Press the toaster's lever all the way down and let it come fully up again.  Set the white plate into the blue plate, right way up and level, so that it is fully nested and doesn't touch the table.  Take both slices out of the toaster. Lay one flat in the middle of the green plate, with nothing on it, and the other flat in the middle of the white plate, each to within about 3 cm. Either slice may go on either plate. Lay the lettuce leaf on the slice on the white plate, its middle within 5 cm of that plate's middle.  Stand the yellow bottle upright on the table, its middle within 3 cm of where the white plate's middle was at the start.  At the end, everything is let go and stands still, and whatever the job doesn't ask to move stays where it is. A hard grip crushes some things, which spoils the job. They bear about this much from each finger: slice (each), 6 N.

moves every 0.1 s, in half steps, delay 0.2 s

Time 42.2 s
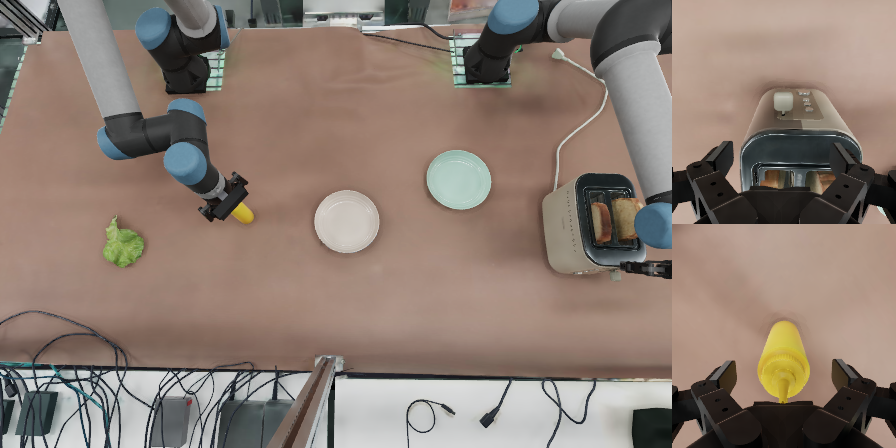C576 R416727323500600501436501423085 L671706276501598521400500504085

R500446500
R500444500
R500454500
R500454500
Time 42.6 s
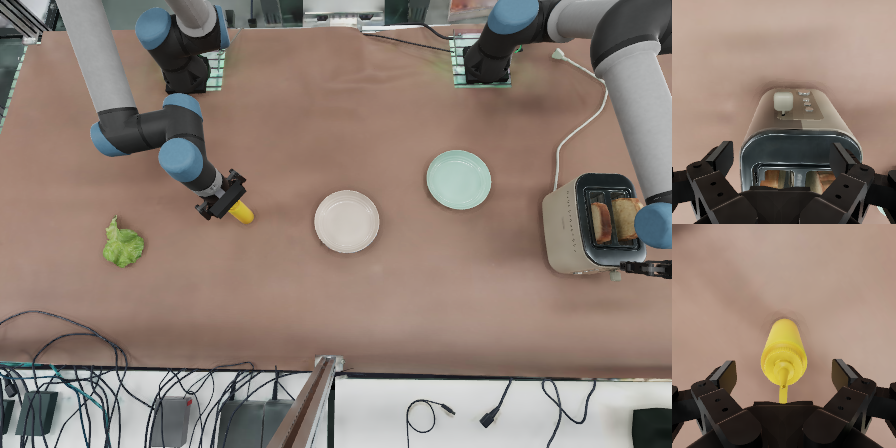C576 R416722323500600501436501423085 L671706276501598521400500504085

R500454500
R500450500
R500446500
R500444500
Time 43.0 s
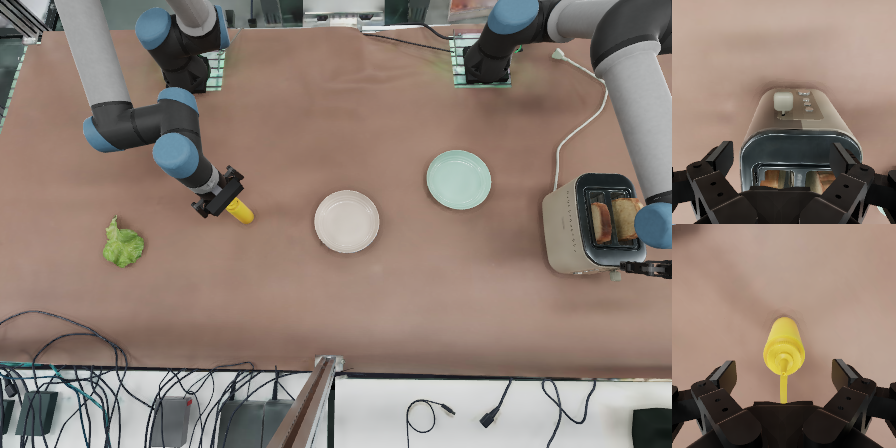C576 R416717323500600501436501423085 L671706276501598521400500504085

R500444500
R500442500
R500454500
R500466500
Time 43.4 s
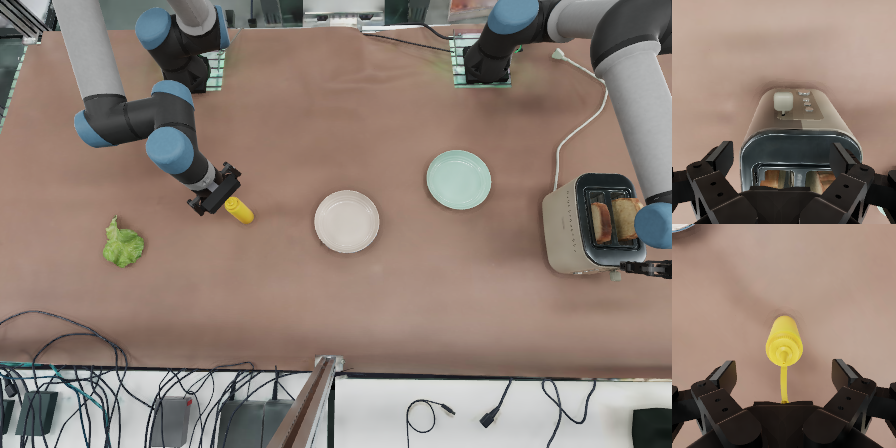C576 R416712323500600501436501423085 L671706276501598521400500504085

R500478500
R500484500
R500490500
R500494500
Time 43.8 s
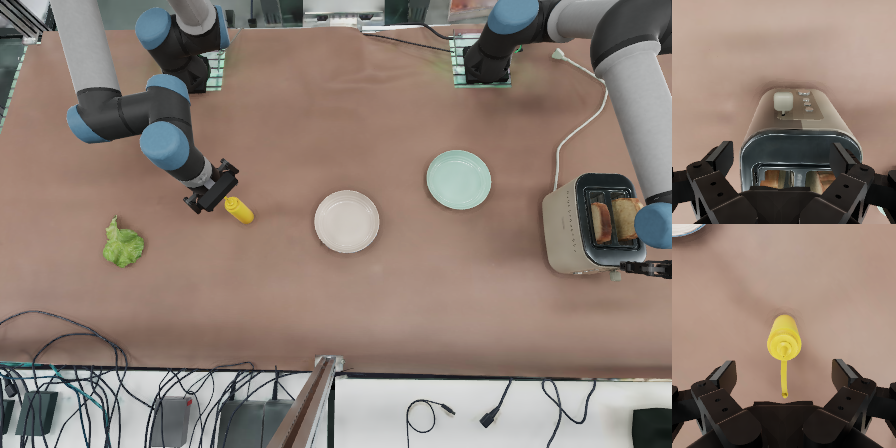C576 R416708323500600501436501423085 L671706276501598521400500504085

hold
hold
hold
R500504500
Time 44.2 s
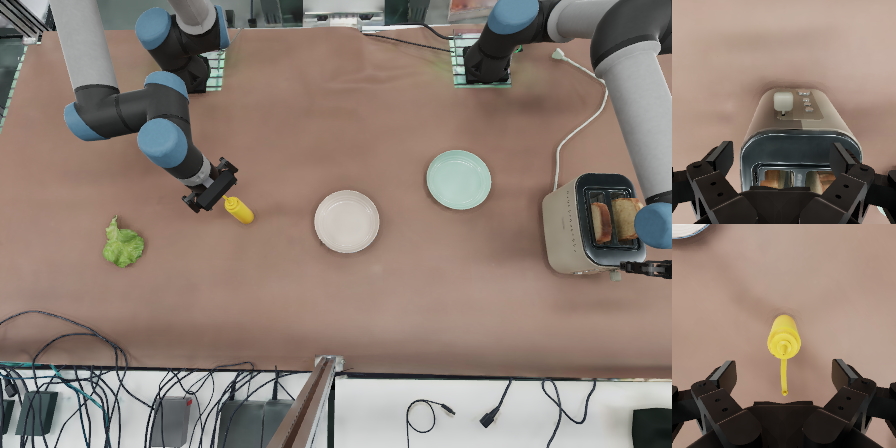C576 R416706323500600500436500423085 L671706276501598521400500504085

R500504500
R500504500
R500504500
R500504500
R500504500
R500504502 L498498502
L490490512498502500500
L480480526494502498500
L468468544488502496500
L456458566484502494500
L450454586480502492500
L444456606478502490500
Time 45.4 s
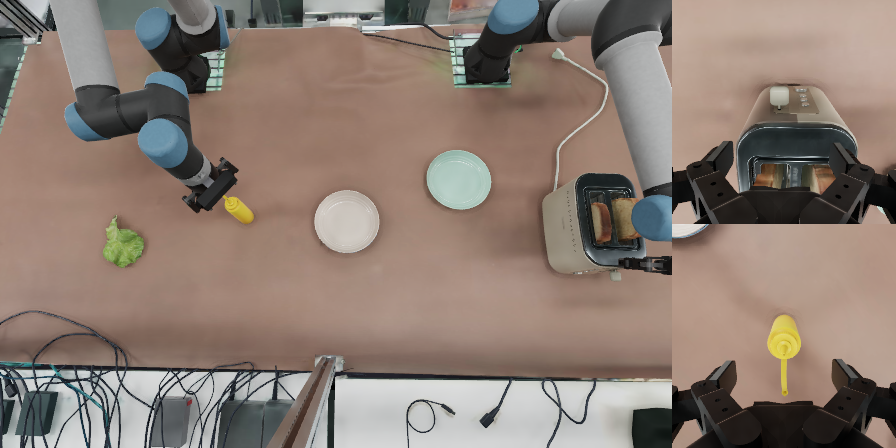C576 R416707323500600500436500423085 L669705279502598519400501505085

L444462620476500490500
L448470628476500492500
L454480626478500492500
L462488614480500494500
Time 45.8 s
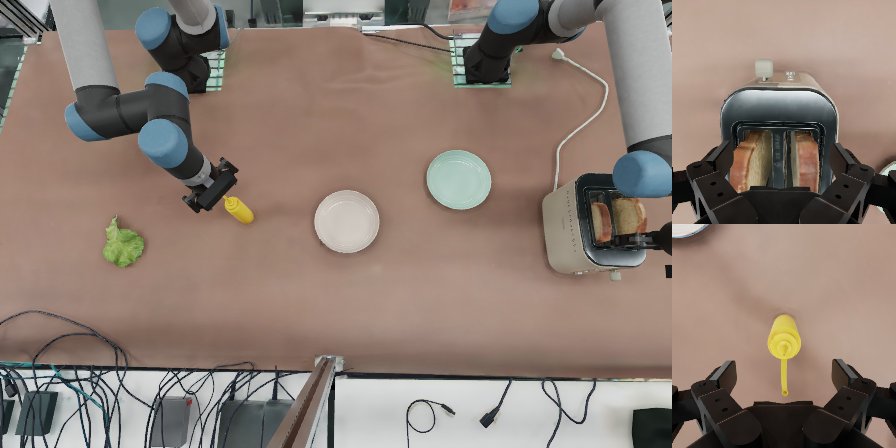C576 R416707323500600500436500423085 L662699290506599510400505505085

L472494590486500496500
L482498560490500496500
L490500536494500498500
L494500520
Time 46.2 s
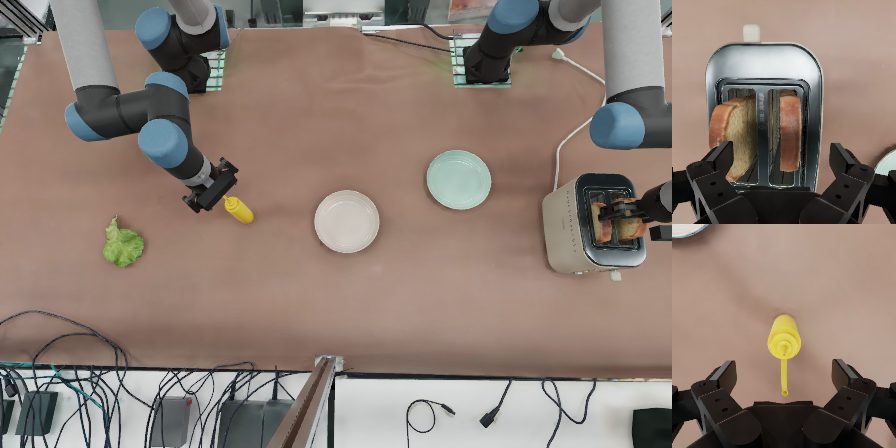C576 R416707323500600500436500423085 L658697303508600502400508505085

L498500510
L498500506
hold
hold
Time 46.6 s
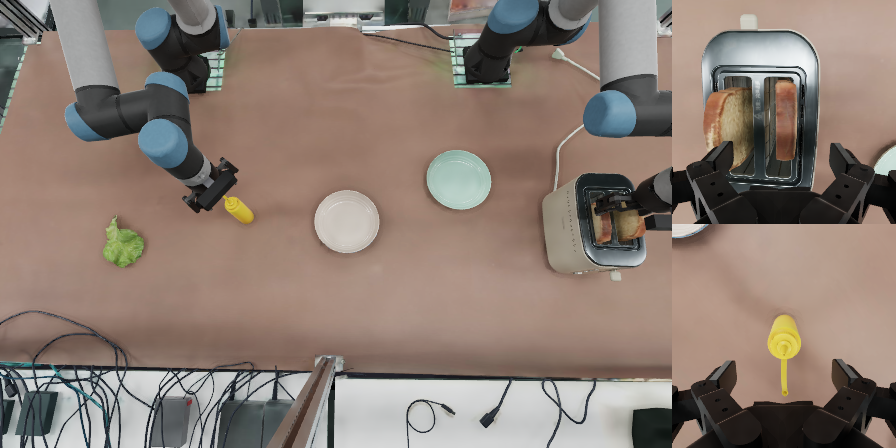C576 R416707323500600500436500423085 L657697307509600500400509504085

hold
hold
hold
hold
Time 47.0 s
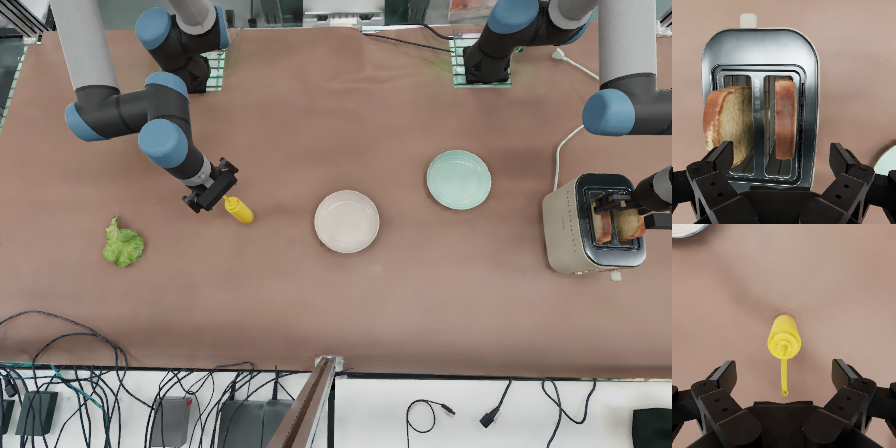C576 R416707323500600500436500423085 L656697307509600500400509504085

L500508490500500500473
L500514480500500500473
L500522470500500500473
L500528464
L500526466500500500481
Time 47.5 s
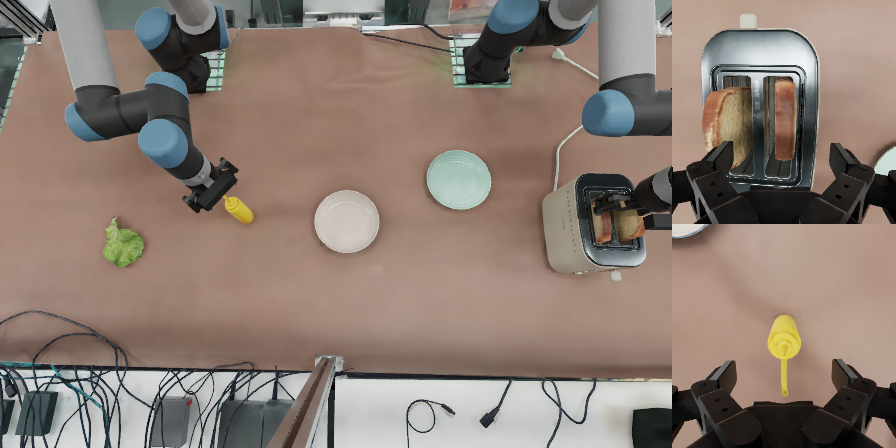C576 R416707323500600500436500423085 L656698306509600500400509504081

L502532474
L502536482
L504542488
L504548492
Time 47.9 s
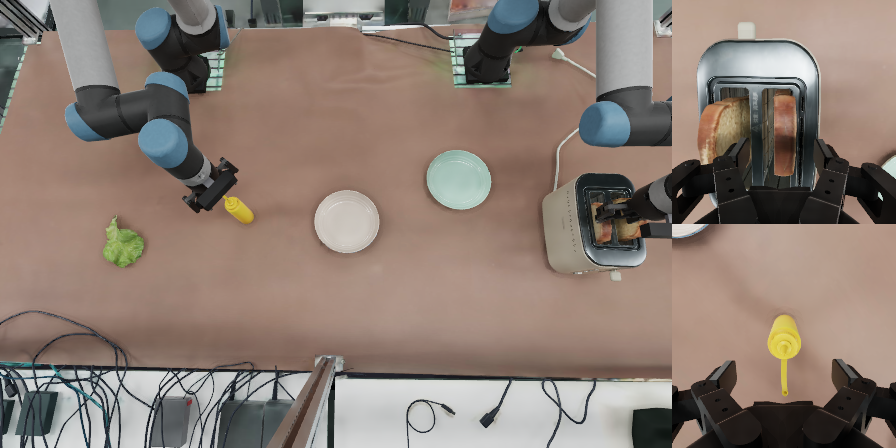C576 R416707323500600500436500423085 L656701303509600500400509504058

L504548496
L504540498502500500462
L504528500502500500462
L504520500502500500462
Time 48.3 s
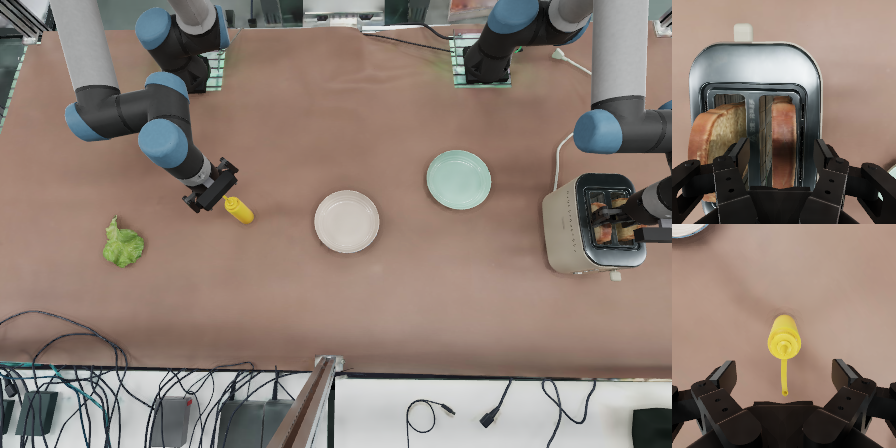C576 R416707323500600500436500423085 L656705302509600499400509504058

L504512500
L504510500502500500470
L504508500502500500486
L504508500
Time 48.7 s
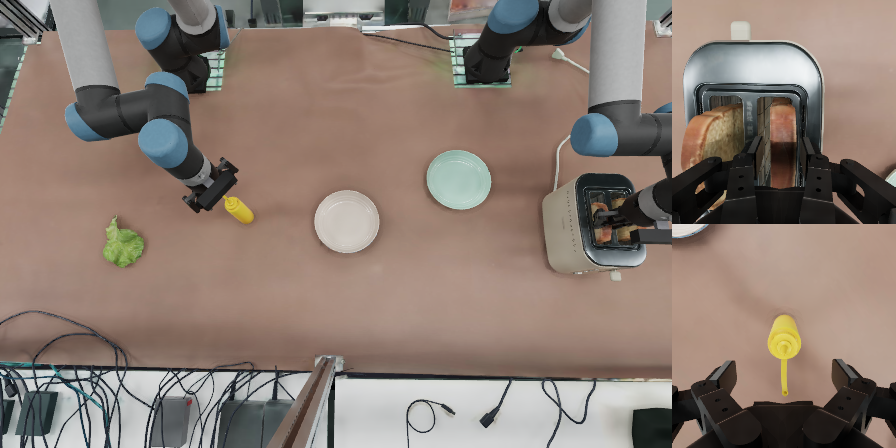C576 R416707323500600500436500423085 L657707302509600499400509504027

L502504500
L502502500
hold
hold
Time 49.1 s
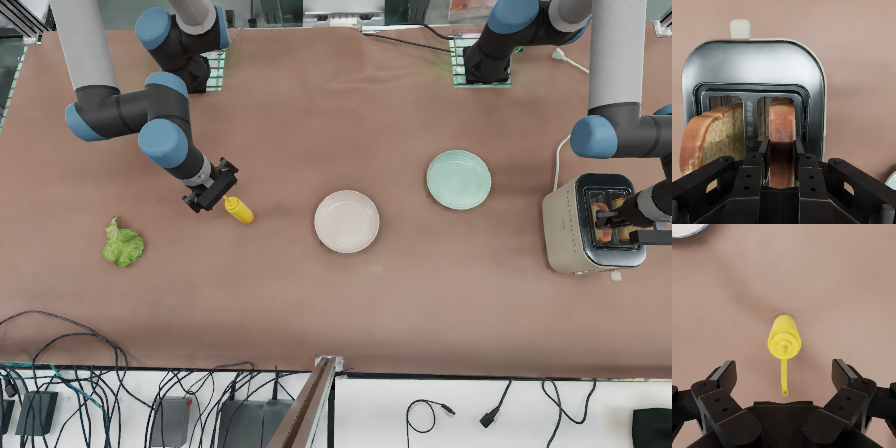C576 R416707323500600500436500423085 L657708302509600500400509504020

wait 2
L500486500
L500474500
L500462500
L500454500
L498446500
L498444500
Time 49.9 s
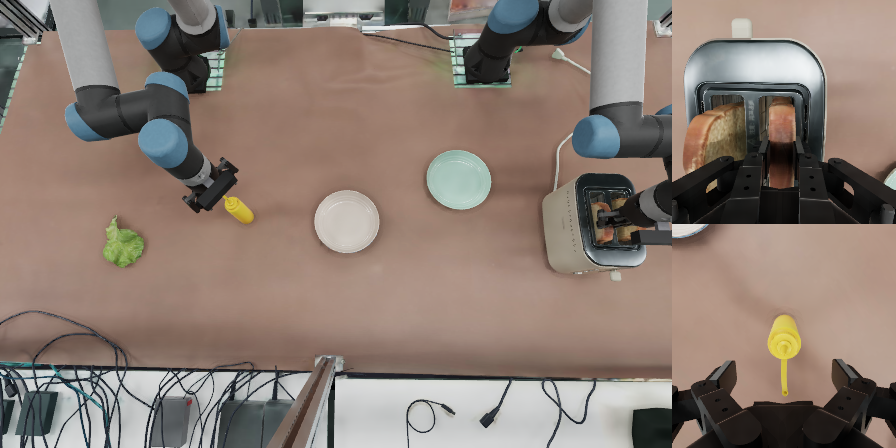C576 R416707323500600500436500423085 L657707302509600501400509504020

L498448500
L498446498
L500446498
L500444498
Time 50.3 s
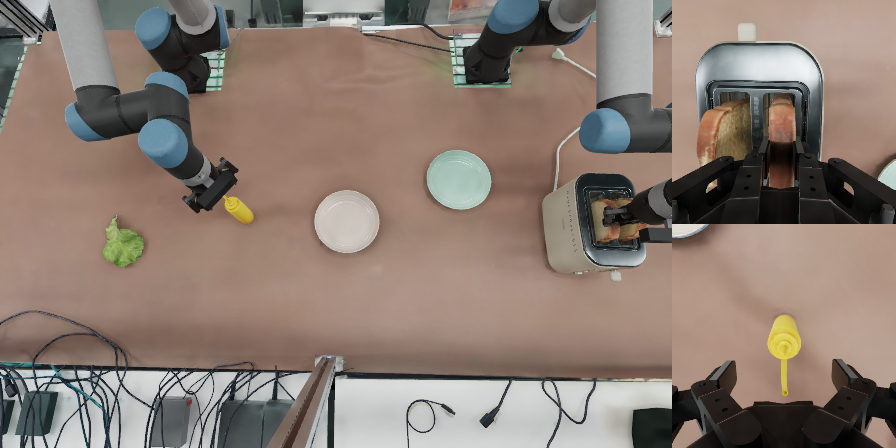C576 R416707323500600500436500423085 L657702302509600501400509504020

L500442498
L498440500
L498440500
L498446500
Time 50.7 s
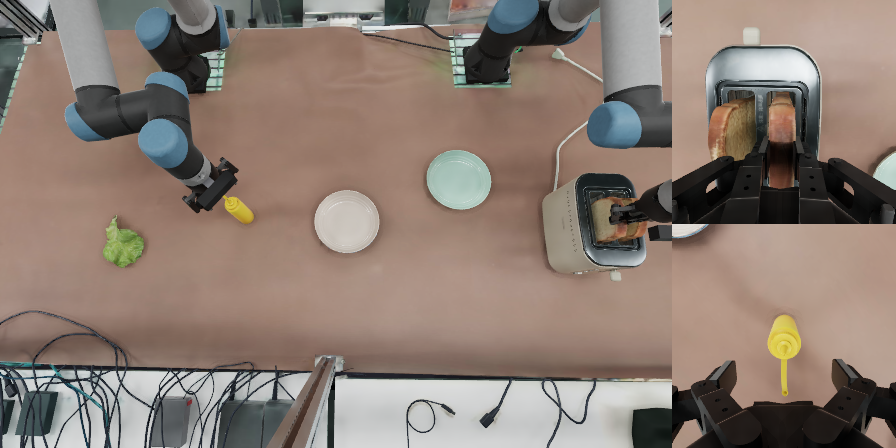C576 R416707323500600500436500423085 L657696302509600501400509504020

L498446500
L500446500
L500444500
L498442500
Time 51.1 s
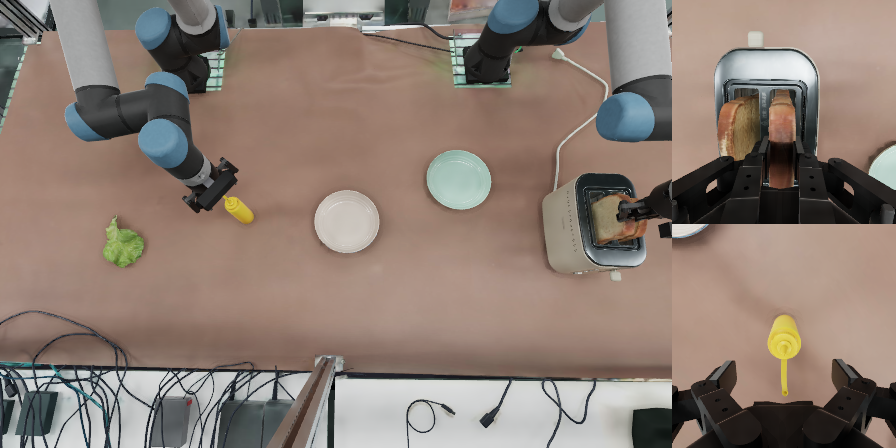C576 R416707323500600500436500423085 L657691302509600501400509504020

L498440500
L498440500
L498444500
L492448500
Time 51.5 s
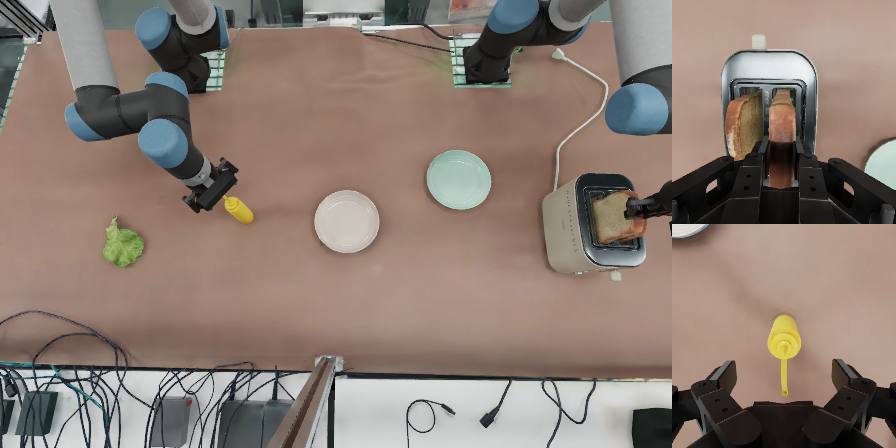C576 R416707323500600500436500423085 L657685302509600501400509504020

L484450502
L476452502
L472452502
L468452502
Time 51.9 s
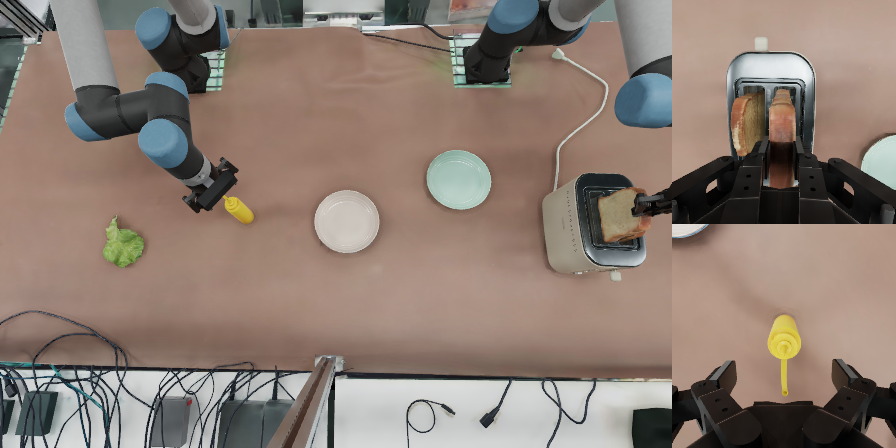C576 R416707323500600500436500423085 L657680302509600501400509504020

L472458502
L478466502
L486474502
L490482500
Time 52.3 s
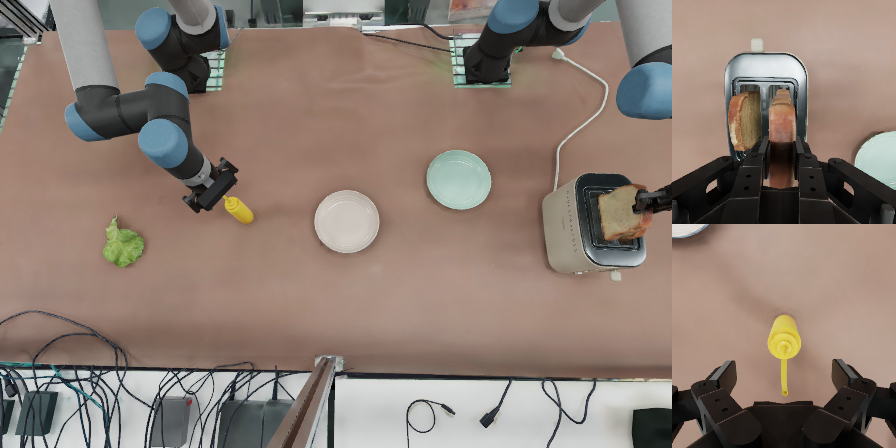C576 R416707323500600500436500423085 L654675302509600501400509505020

L494486500
L494488500
L496490500
L498494500
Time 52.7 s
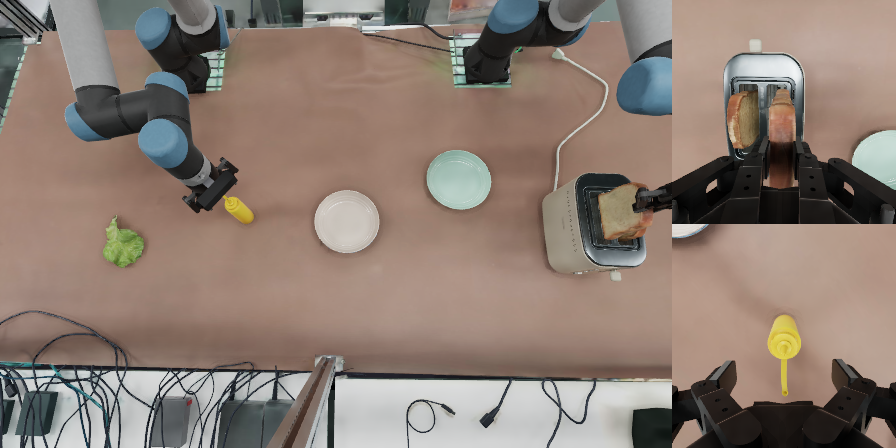C576 R416707323500600500436500423085 L653674302509600501400509504020

hold
hold
hold
hold
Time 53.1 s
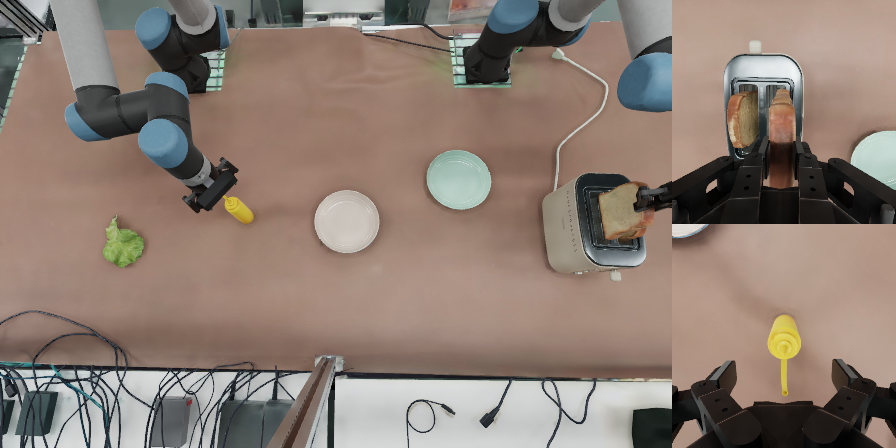C576 R416707323500600500436500423085 L652673302509600500400509504020

hold
L486510494500502504500
L442528478504510512500
L374558458512524524500
L290594439520538538500
L312584446518534534500
L248606443522544544500
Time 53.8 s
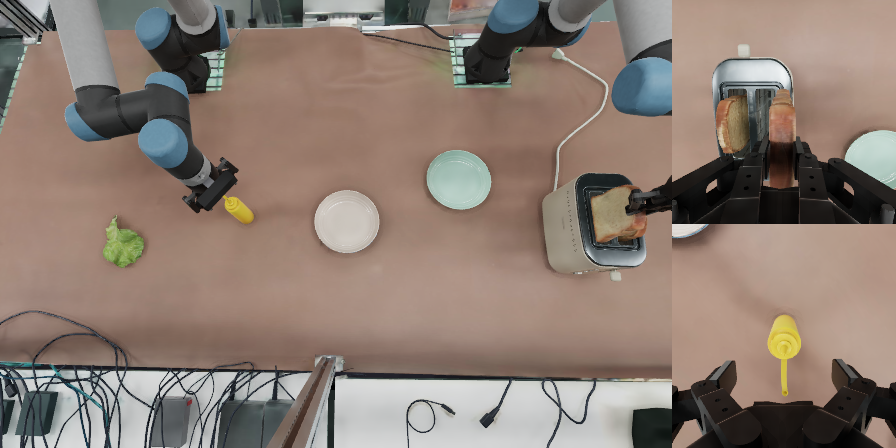C576 R416707323500600500436500423085 L646675300505600501400504508020

L306582460518534534500
L236606463524544546500
L294584475520536536500
L218608483526546548500
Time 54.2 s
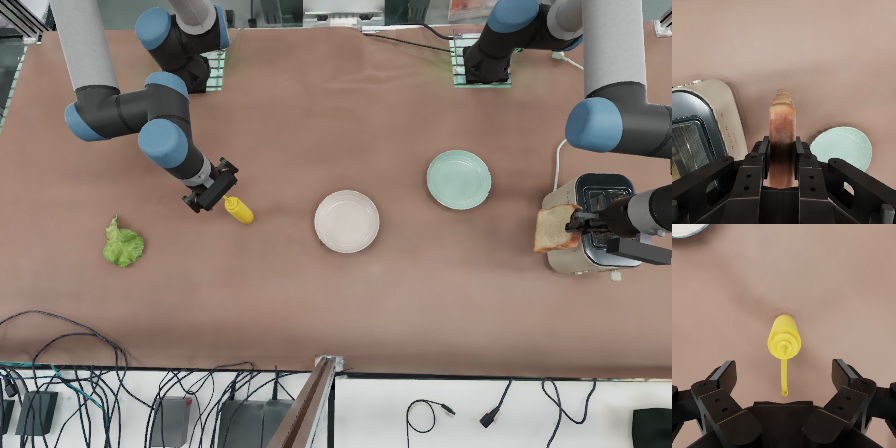C576 R416707323500600500436500423085 L620686293489599509404487524020

L280586491520536538500
L208608505528544550500
L272584509522534538500
L208604527530542550500
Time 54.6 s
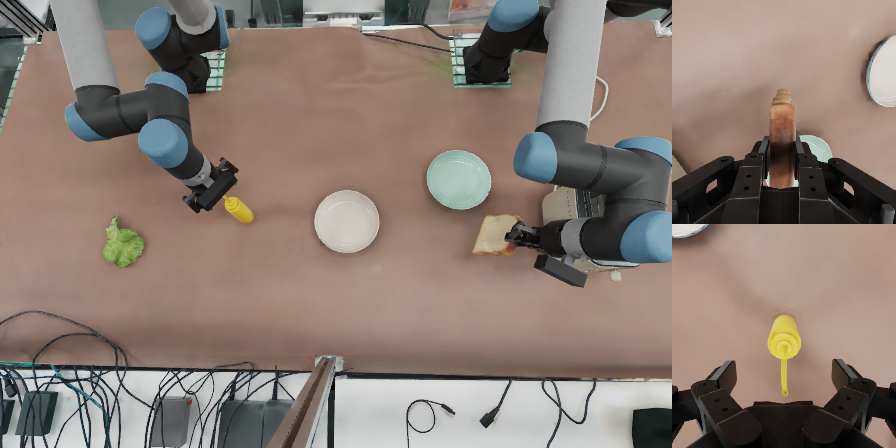C576 R416707323500600500436500423085 L591697290475594521413468538020

L276582527524532538500
L222598547528538548500
L288576541522528536500
L246590561528532544500
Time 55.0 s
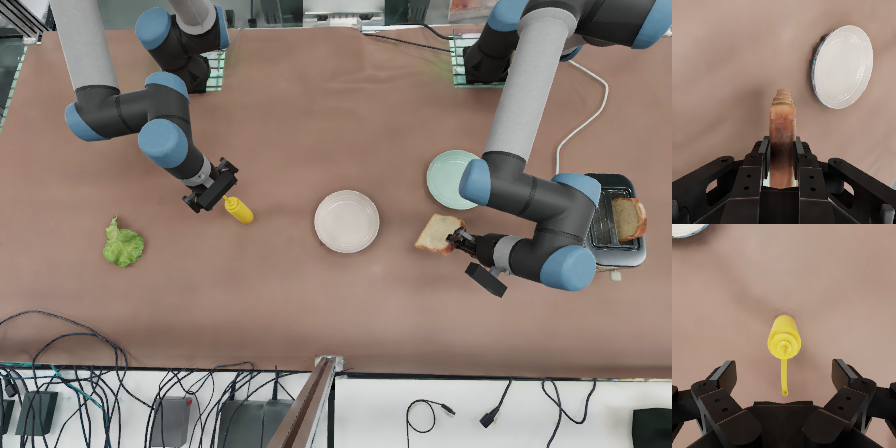C576 R416707323500600500436500423085 L560707292463586535427449546020

L308568550522524534500
L280578567526526540500
L276580579526524540500
L284578581526522538500
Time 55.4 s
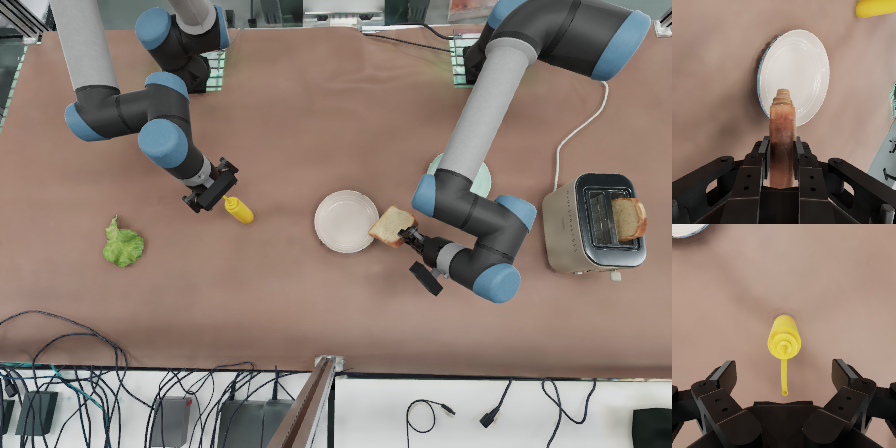C576 R416707323500600500436500423085 L532717298454575548443434548020

L322566570522518532500
L378548550516512522500
L428532532510508514500
L462520518506504506500
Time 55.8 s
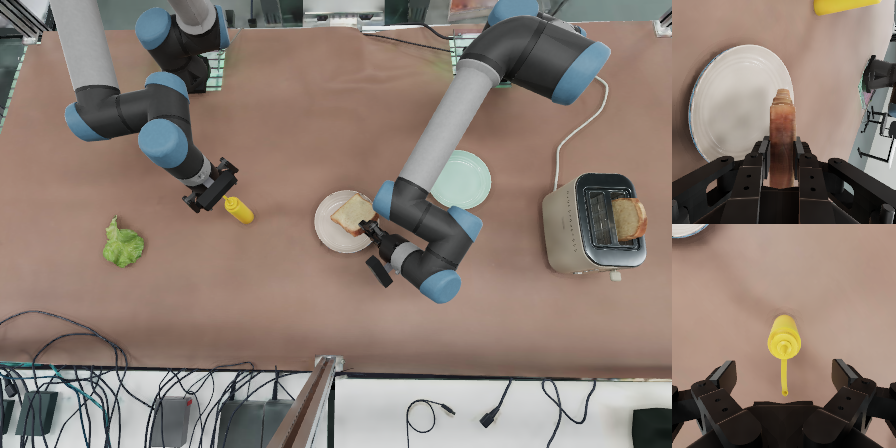C576 R416707323500600500436500423085 L507725307449562560459421546020

L482514510
L492510504
L496508502
L498506502
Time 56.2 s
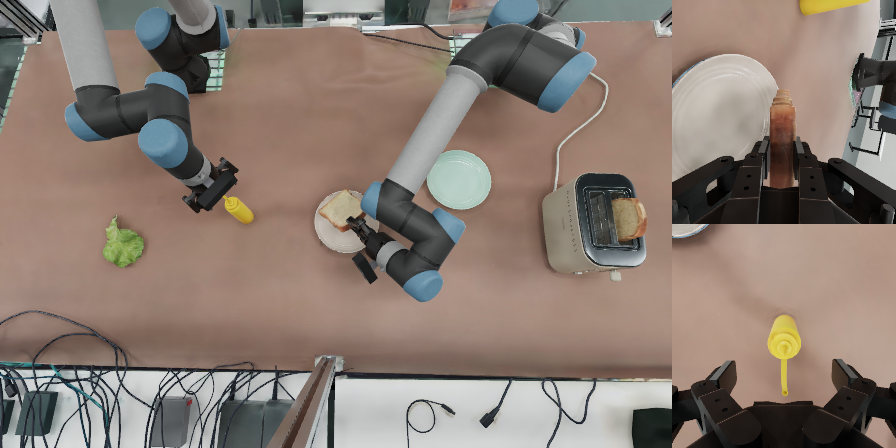C576 R416707323500600500436500423085 L501727309448558562463419545020

L498504502
hold
hold
hold
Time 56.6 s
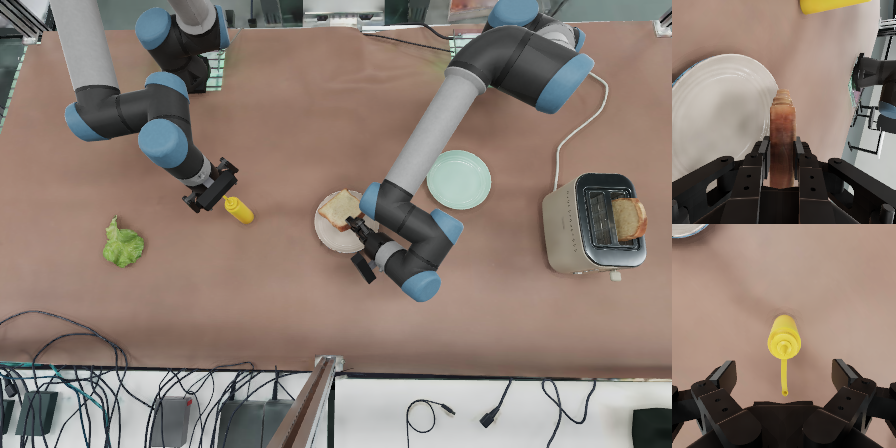C576 R416707323500600500436500423085 L500728310448558563463418544020

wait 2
L500512498
L500522498
L500534498
L498544498
L498550498
L498540498
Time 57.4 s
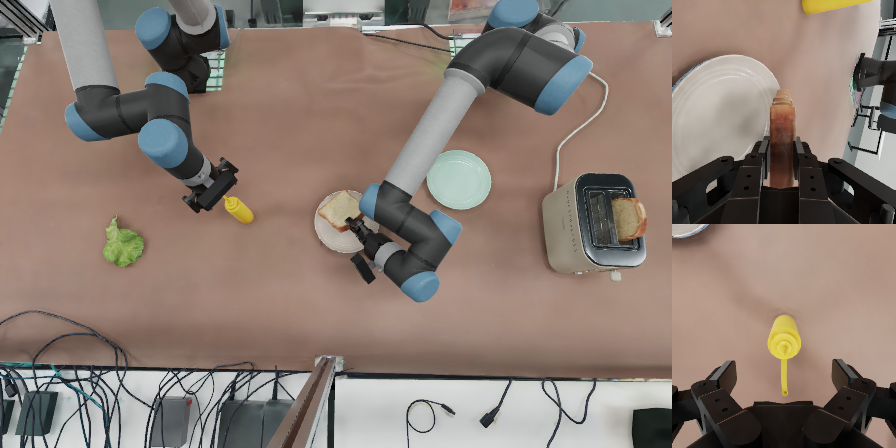C576 R416707323500600500436500423085 L500730309448558563463418544020

L500530500
L500520500
L502512502500500500520
L502508502500500500520
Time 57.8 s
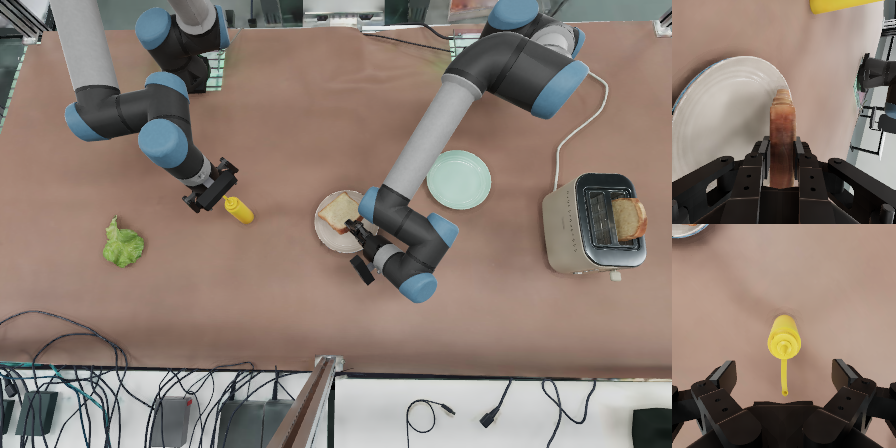C576 R416707323500600500436500423085 L500734309448558563463418544020

L502506502500500500520
L502504502500500500520
L500502500500500500513
hold
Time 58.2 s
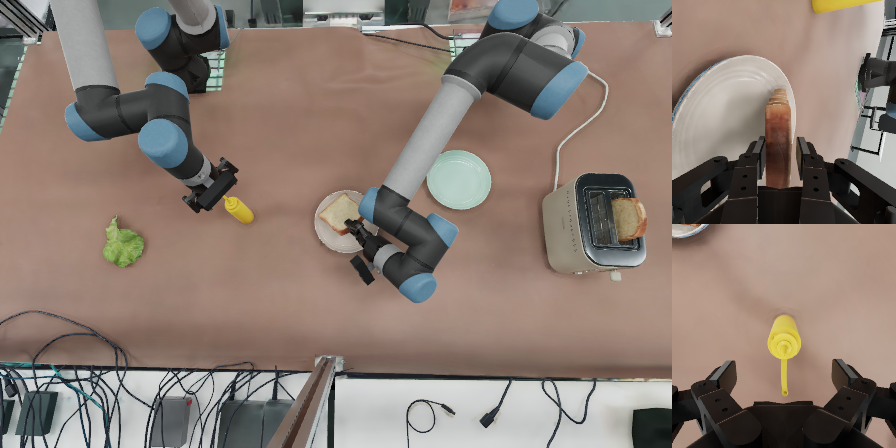C576 R416707323500600500436500423085 L500735309448558563463418544033

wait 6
L506508494
L510518488
L516526482
L520532478
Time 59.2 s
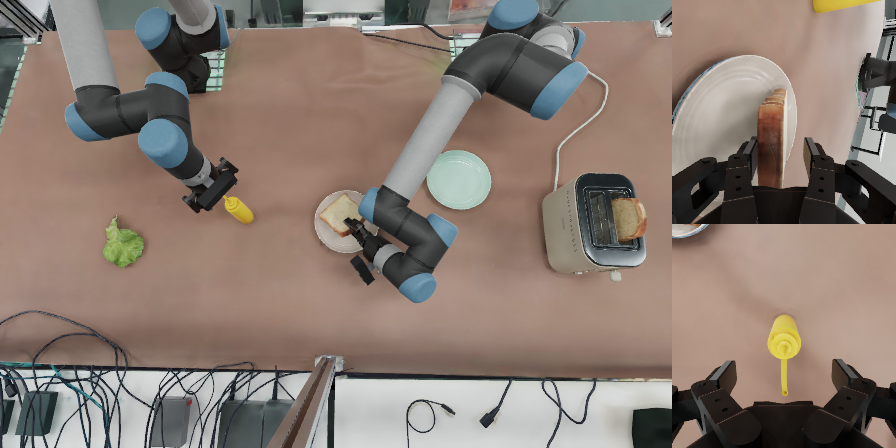C576 R416707323500600500436500423085 L500736309448558563463418544040

L518528480
L518532480
L518534480
L518538480
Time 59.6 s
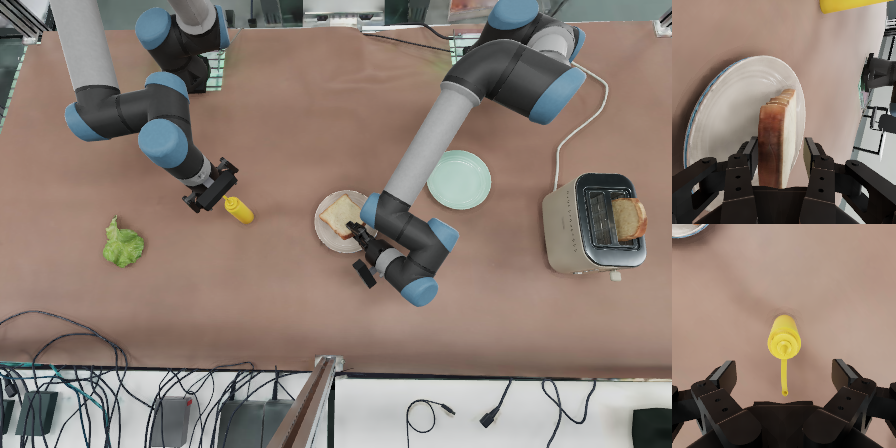C576 R416707323500600500436500423085 L502739307448557563463418544040

L518542480
L516536482
L520522478
L524508474
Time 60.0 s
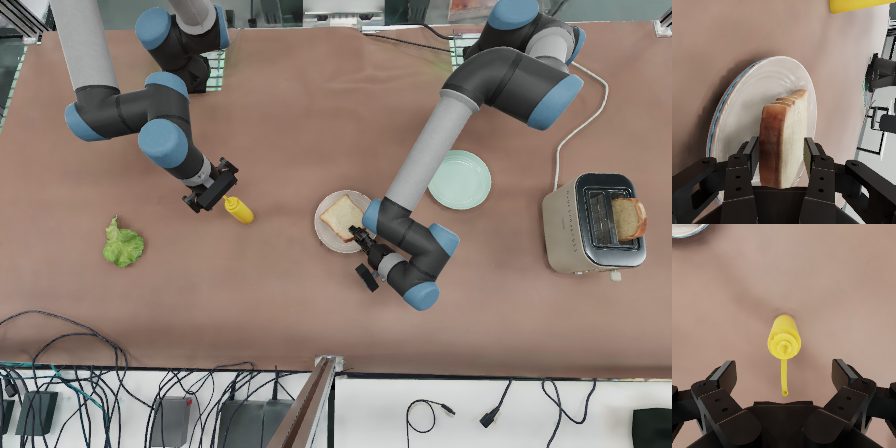C576 R416707323500600500436500423085 L503743305448557563463418544040

L528498470
L524494472
L524484474
L522476476
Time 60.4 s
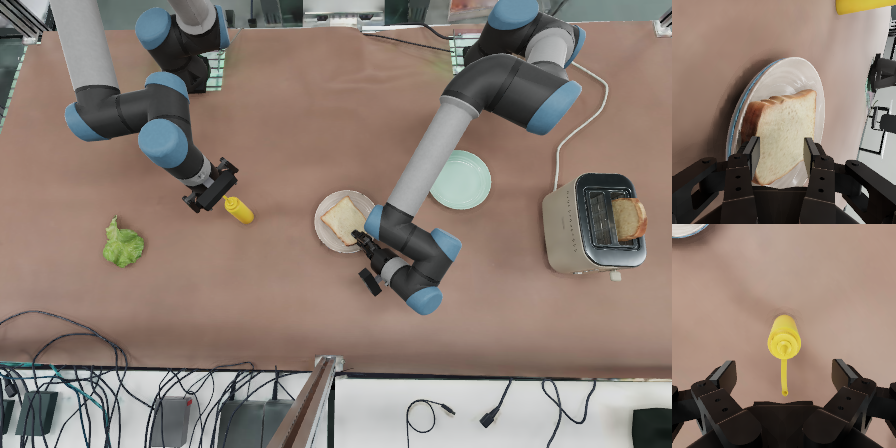C576 R416707323500600500436500423085 L506745302448557563463418544040

L520468478
L520462478
L518466482
L514462486500500500540
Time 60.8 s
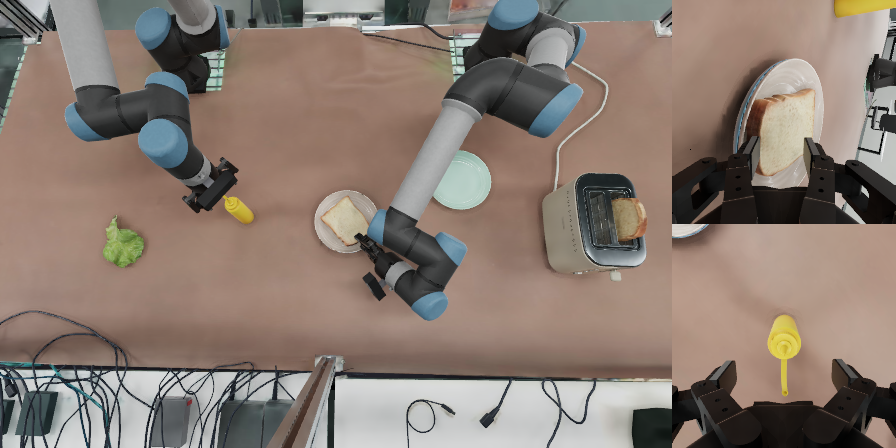C576 R416707323500600500436500423085 L508742299448557563463418544040

L510460490500500500540
L508456494500500500540
L506450496500500500540
L504456498500500500537
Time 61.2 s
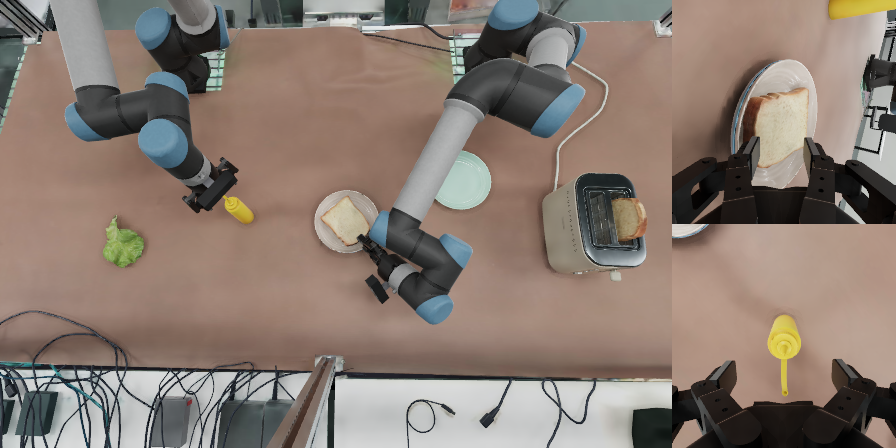C576 R416707323500600500436500423085 L509739298448557563463418544040

L504464498498500500522
L502474498498500500506
L502482498498500500505
L502486498
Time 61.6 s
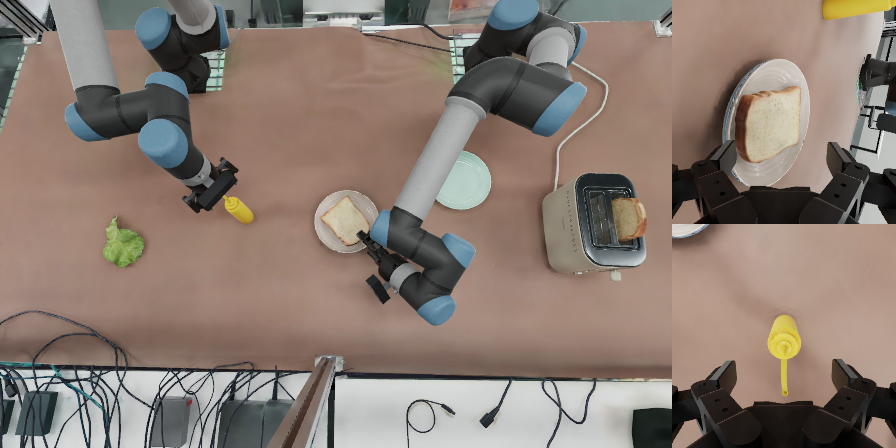C576 R416707323500600500436500423085 L509734298448557563463418543081

L502488498
L502488498
L502492498
L502494498
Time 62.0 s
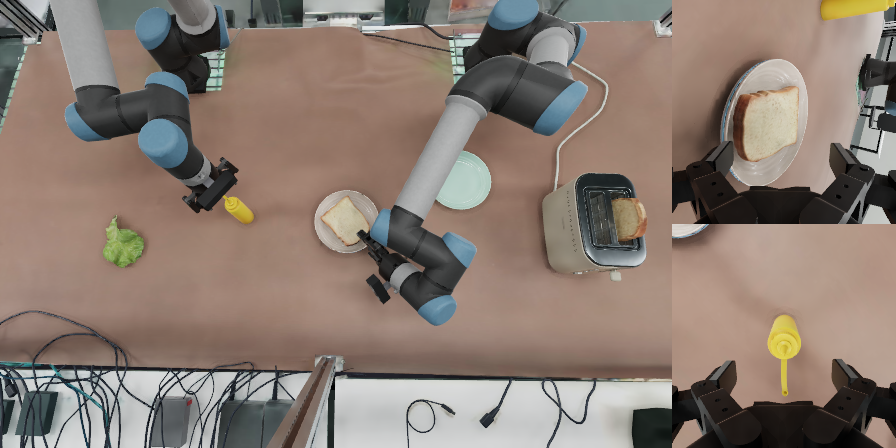C576 R416707323500600500436500423085 L510733298448557563463418544085

hold
hold
hold
hold
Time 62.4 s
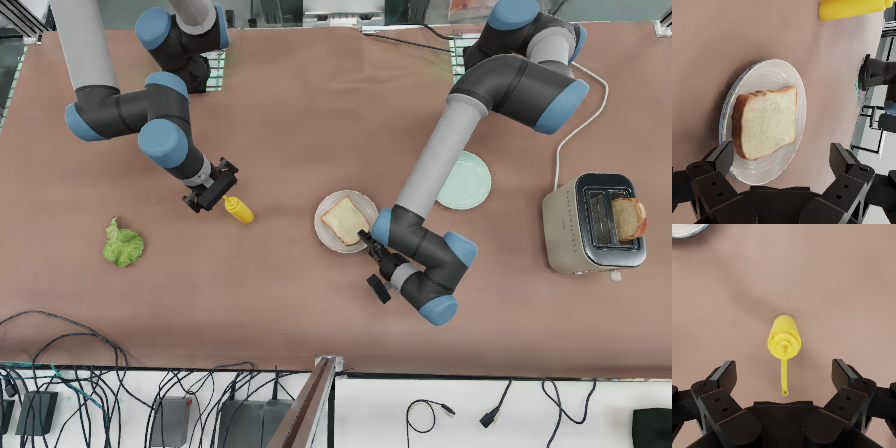C576 R416707323500600500436500423085 L510732297448558563463418544085

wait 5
L524498490498498498500
L592482464492490490500
L698456430482480478500
L686458436482480478500
L790434417474468466500
L732446439478474472500
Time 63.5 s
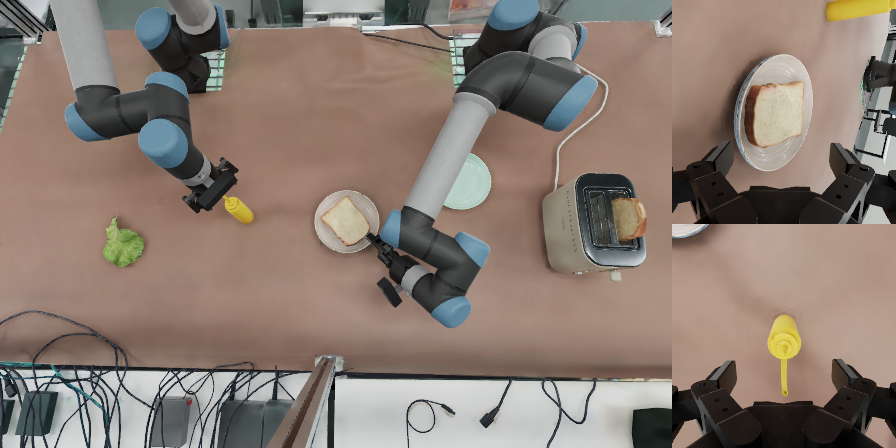C576 R416707323500600500436500423085 L519730294448561559459421545085

L838424435472460460500
L770440455478468468500
L708454471484476474500
L800434481478462462500
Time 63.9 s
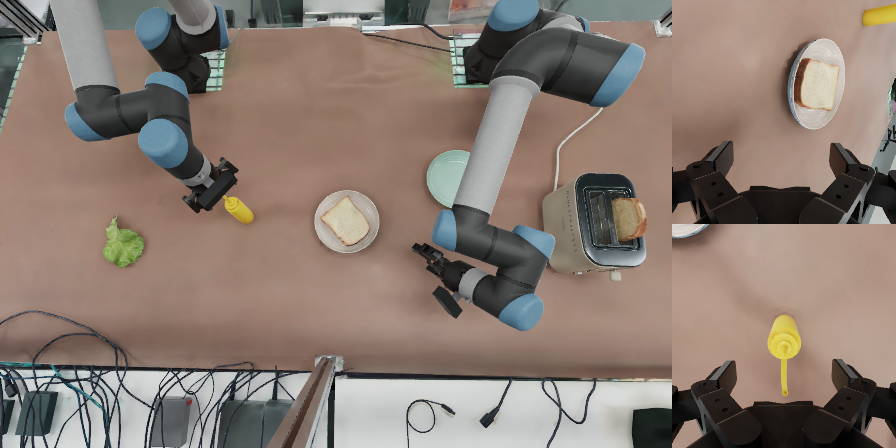C576 R416707323500600500436500423085 L551723285450573546443432546085

L738448491482470470500
L862420511474452452500
L792434515480460462500
L724450517484470470500
